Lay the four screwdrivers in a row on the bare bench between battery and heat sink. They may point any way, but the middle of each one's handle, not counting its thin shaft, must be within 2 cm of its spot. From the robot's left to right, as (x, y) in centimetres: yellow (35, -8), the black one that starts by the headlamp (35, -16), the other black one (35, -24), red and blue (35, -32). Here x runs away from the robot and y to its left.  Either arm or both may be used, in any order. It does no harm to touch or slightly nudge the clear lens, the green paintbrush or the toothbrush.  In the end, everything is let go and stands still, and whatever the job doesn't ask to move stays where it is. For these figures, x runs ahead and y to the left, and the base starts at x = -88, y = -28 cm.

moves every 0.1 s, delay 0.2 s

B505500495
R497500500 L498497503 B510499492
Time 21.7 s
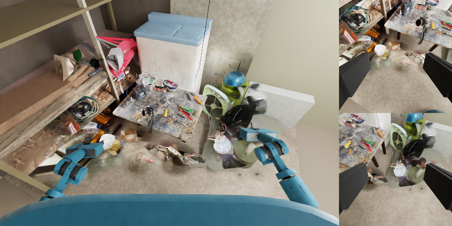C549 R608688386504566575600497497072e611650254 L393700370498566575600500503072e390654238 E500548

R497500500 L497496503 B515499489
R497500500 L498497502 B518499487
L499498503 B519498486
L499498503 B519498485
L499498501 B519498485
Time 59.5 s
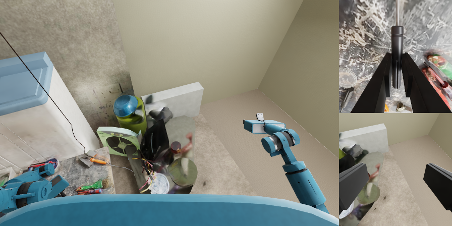C549 R608671385504566575600497497072e613649259 L334767317501600499566500575012e368635281 E500548

L491501502500505500490e493501500
R500497500 L493503501
R500497500 L492505502
R500498500 L491506502
R500498500 L492505502
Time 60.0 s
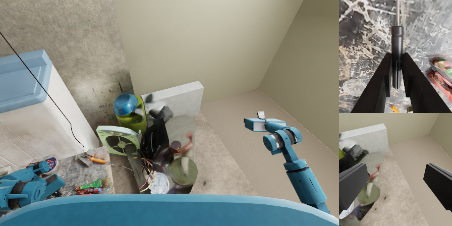C549 R608667385504566575600498497072e613648260 L329764318501600499573500568012e364631283 E500548

R499497500 L494503502
R500496500 L496504501
R500496500 L496506500
R500497500 L497507501
R500498500 L497506501
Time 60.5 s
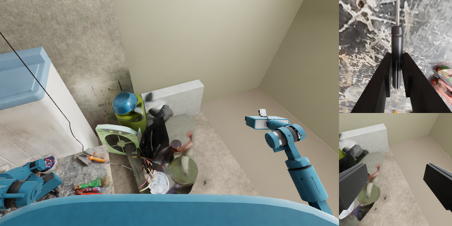C549 R608663385504566575600498497072e614647262 L326761319501600499573500568012e362630283 E500548

R500497500 L497505501
R500497500 L498504500
R500497500 L497504499
R500498500 L497504501
L498503500
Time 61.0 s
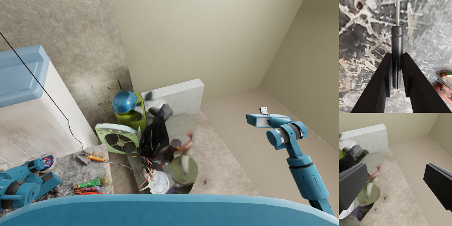C549 R608659386504566575600498497072e614647264 L325761320501600499573500568012e360629283 E500548

R500498499 L499503499
R500498500 L499503500
L499503501
L499503500
L499503499
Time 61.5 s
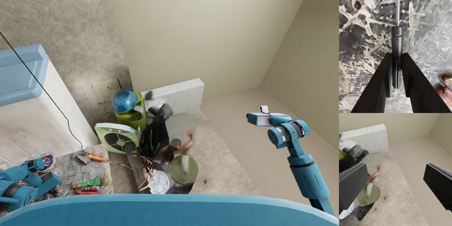C549 R608658386504566575600498497072e614647265 L324761320501600499573500568012e359629283 E500548

L500503500
L500503499
L500503499
L499503499
L499503501
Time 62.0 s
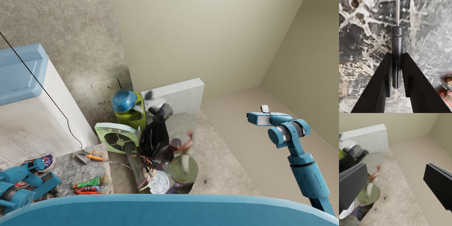C549 R608657386504566575600498497072e614647265 L324761320501600499573500568012e358629283 E500548

L499503500
L500503500
hold
hold
hold
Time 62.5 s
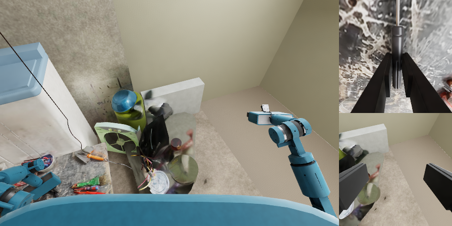C549 R608656386504566575600498497072e614646266 L324761320501600499573500568012e358629283 E500548

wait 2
L499500500500500500540
L500500500500500500540
L500501500500500500531
L500501500500500500515
hold
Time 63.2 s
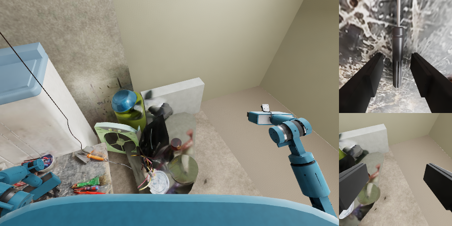C549 R608655386504566575600498497072e614646266 L324761320501600499573500568044e358629283 E500548

hold
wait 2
L500494500
L500488500
L500485500
L499485500
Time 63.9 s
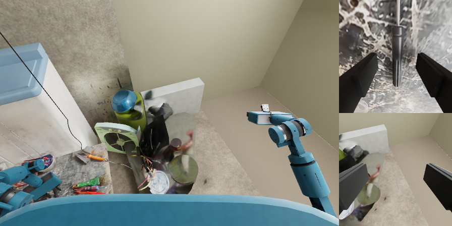C549 R608656386503566575600498497072e614646266 L324761320501600499573500568052e358629283 E500548

R500502499 L500485500
R500503499 L500485500
R500504500 L500485501
R500505500 L500485500
R500505499 L500485500
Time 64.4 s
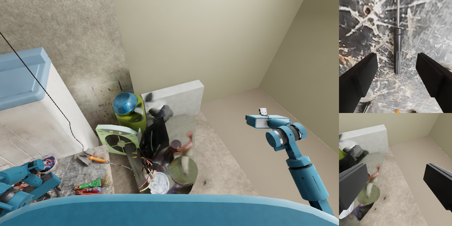C549 R608662386504566575600497498072e614648263 L324761320501600499573500568052e357629282 E500548

R500505499 L500485500
R500505500 L500491500e491520457
R500505500e500507501 L500497500e491526457
R500508501 L497503494
R500505500 Le499503495
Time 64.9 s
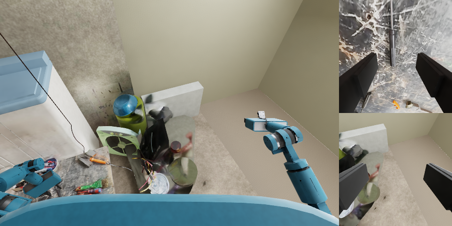C549 R608667385504566575600497497072e614648260 L325759320501600498573500568052e356631277 E500548

hold
L497500496
L498500497
L499500498
hold
